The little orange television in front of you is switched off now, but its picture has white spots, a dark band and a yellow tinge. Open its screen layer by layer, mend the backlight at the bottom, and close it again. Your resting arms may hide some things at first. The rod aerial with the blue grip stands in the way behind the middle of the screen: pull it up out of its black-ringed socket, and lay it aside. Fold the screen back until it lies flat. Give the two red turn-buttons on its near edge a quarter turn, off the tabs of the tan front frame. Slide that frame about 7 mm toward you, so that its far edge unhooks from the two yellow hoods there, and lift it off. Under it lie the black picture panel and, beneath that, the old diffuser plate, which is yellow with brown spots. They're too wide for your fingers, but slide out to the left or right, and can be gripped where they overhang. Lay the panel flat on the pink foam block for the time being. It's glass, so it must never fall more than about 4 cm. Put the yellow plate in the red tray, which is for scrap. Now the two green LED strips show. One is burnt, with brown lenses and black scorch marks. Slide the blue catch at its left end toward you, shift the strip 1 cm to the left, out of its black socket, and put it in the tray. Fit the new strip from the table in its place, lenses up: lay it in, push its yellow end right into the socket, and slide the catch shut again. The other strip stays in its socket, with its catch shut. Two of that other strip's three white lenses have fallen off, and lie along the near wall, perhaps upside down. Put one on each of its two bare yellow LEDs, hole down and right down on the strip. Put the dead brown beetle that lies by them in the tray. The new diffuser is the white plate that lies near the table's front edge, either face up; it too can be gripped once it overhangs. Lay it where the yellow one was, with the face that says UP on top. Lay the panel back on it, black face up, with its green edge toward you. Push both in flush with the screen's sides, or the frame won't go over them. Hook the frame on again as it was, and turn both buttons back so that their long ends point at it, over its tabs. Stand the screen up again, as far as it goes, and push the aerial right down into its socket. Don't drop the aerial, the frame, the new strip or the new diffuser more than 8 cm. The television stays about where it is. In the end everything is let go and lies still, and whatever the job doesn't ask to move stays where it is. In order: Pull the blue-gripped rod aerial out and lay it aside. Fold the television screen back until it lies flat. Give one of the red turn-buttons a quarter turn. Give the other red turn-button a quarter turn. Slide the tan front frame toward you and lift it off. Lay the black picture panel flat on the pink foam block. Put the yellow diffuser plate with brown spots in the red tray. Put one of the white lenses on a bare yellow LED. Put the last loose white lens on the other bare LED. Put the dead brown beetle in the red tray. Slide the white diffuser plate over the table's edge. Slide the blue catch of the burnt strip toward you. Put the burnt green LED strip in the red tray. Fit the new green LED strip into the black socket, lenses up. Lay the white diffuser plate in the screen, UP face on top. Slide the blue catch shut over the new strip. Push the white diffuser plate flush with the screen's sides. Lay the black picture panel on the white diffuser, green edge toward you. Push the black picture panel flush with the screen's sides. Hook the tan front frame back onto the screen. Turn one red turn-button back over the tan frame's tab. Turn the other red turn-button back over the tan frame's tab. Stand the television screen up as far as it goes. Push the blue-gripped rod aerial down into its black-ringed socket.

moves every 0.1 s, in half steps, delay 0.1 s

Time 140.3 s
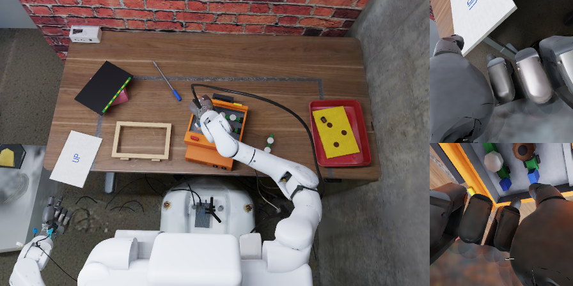C571 R492788380500600505516505401018e580744301 L349810300512508599503600492040e412738191

R497536497
R497526495
R497520495
R497520495
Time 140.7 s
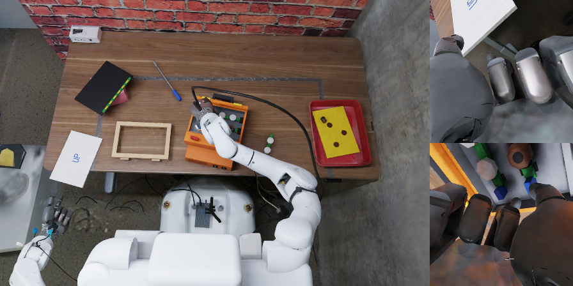C571 R492794381500600504515504401018e579746300 L349810300512508599503600492040e412738191

R497522495
R497522495
R497514491499500502492
R494508485499500502492
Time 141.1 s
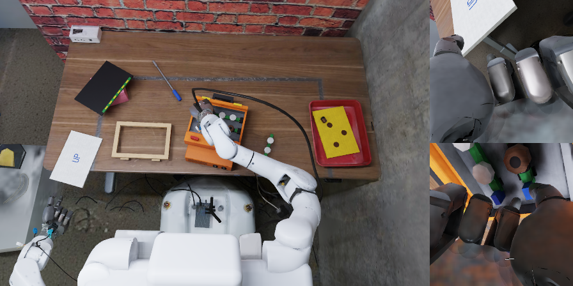C571 R492797381499600504515504401017e579747299 L349810300512508599503600492040e412738191

R494504485
R498504487
R497504484
R497506484
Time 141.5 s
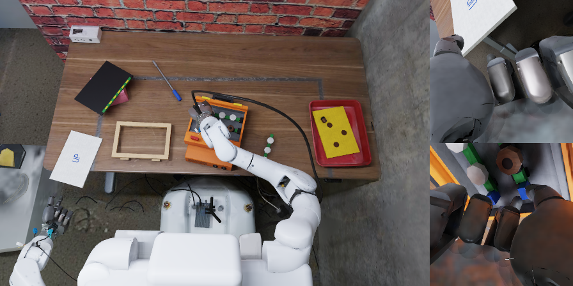C571 R491797379499600504515505401011e579747298 L349810300512508599503600492040e412738191

R497506484
R497506484
R498506487
R501506492
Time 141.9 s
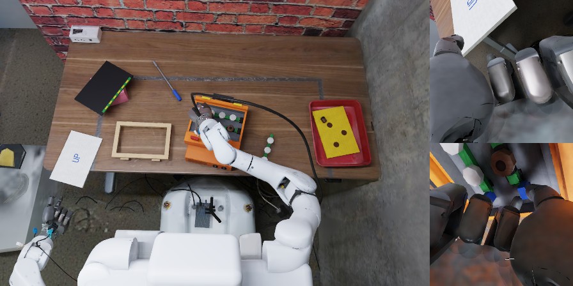C571 R490797376499600504515505401011e579748297 L349810300512508599503600492040e412738191

R501492496498500499508
R502478501498500499508
R501466503500500500505
R501464504
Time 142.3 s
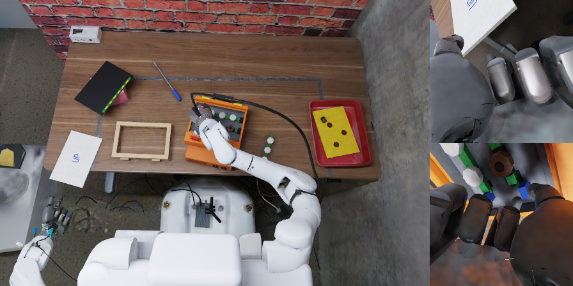C571 R491794376499600503516503401016e579747298 L349810300512508599503600492040e412738191

R499454504
R501442504
R500456506
R498480506e503488511
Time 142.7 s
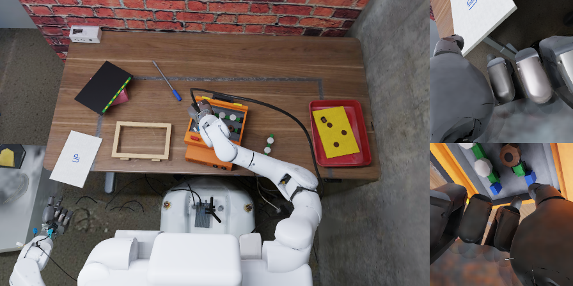C571 R491786376499600503515504401016e580745300 L349810300512508599503600492040e412738191

Re502492507
hold
hold
hold
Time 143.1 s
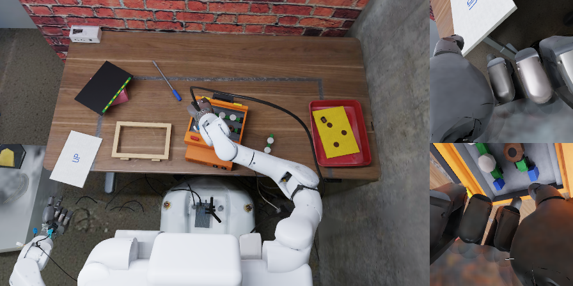C571 R491785376499600504515504401016e582743301 L349810300512508599503600492040e412738191

hold
R530506497499488496520
R558510496501476492520
R560506503502482492510
R557508500502480492500
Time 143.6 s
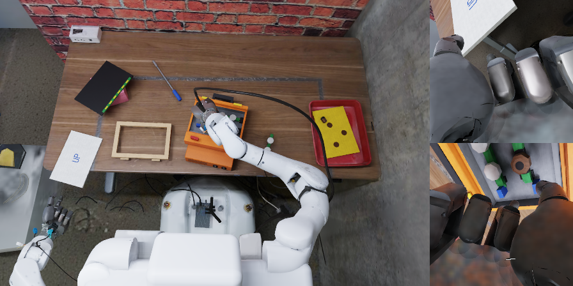C571 R497786376502600504525504403034e588740300 L349810300512508599503600492040e412738191

R563512495501472492500
R559510498501480492500
R558512502502482492500
R558518498502476492500
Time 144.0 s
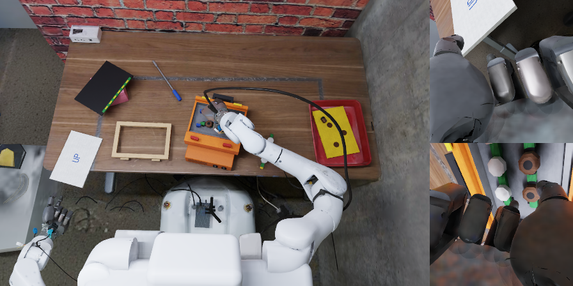C571 R508788375506600506540503409035e599735296 L349810300512508599503600492040e412738191

R550532502500486494500
R524538504
R503534499
R500530494
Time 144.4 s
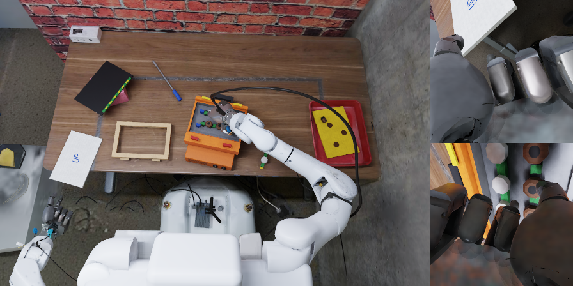C571 R515793376508599507548502412035e605732293 L349810300512508599503600492040e412738191

R499520497
R497520497
R499516497500498500476
R497510497500498500476
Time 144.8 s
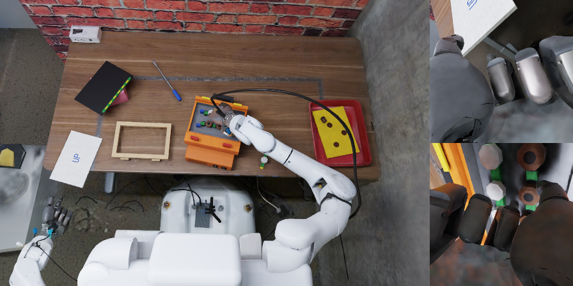C571 R515797375508599507548502412030e604733292 L349810300512508599503600492040e412738191

R499504497500500500489
R501504498500500500489
R501504498498500499489
R501504498
R501504498
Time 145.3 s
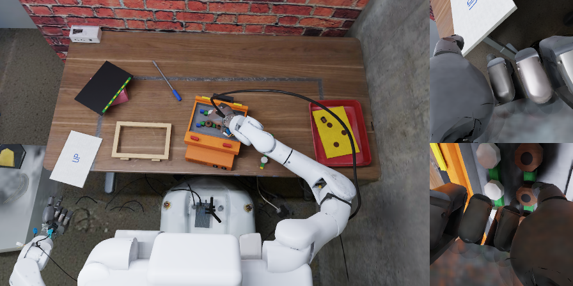C571 R514797375508599507548502412025e604734292 L349810300512508599503600492040e412738191

R501504498
R501504498
R496504499
R492504499
R489502501
R487502500
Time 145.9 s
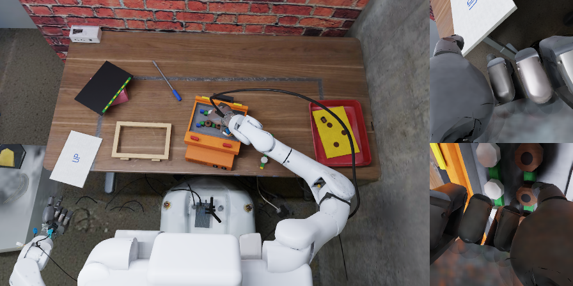C571 R514797376508599507548502412025e603734293 L349810300512508599503600492040e412738191

R487502500
R487502500
R492502499
R494502498
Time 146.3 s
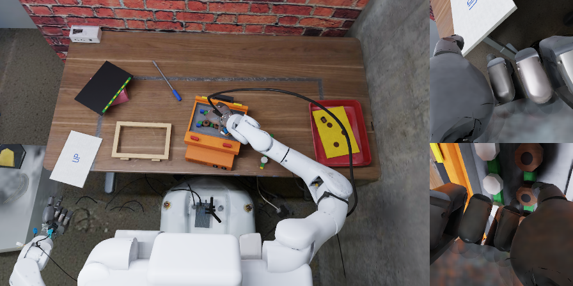C571 R512797376508599506548502412025e602734294 L349810300512508599503600492040e412738191

R496496499
R498490499
R498484499
R496478501
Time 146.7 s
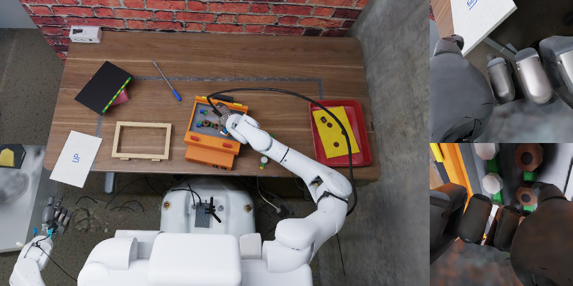C571 R512796376509599506548501412025e602734294 L349810300512508599503600492040e412738191

R497462501
R501450504
R498440506
R498438506
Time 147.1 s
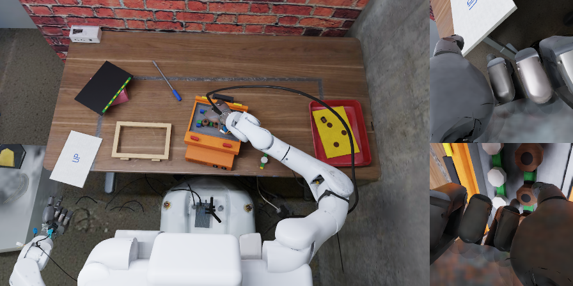C571 R511790375509599505548500413025e602732295 L349810300512508599503600492040e412738191

R500458506
R500480506
R501496503
hold
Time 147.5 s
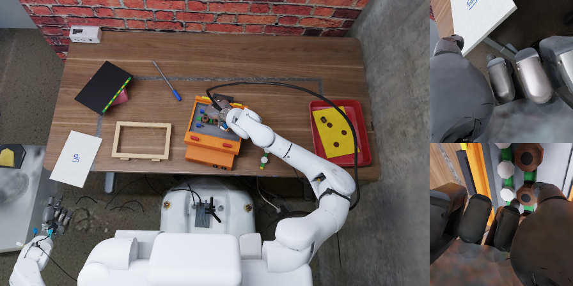C571 R511784376509599506548501413025e604730295 L349810300512508599503600492040e412738191

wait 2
R529492501504508499490
R559488500508518496490
R576488499506522496490
R547494496503514497490
R549494499505516497490
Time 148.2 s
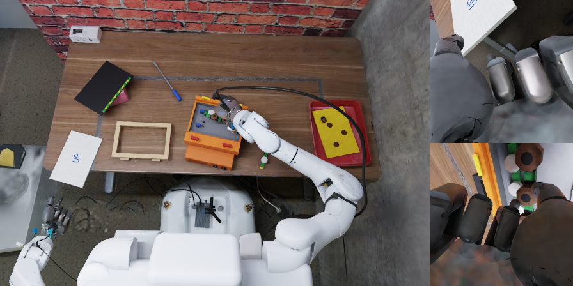C571 R523781376512599509538504407025e609729291 L349810300512508599503600492040e412738191

R560494496507520498490
R577494498506524496490
R550498495503516497490
R547498496504516499490
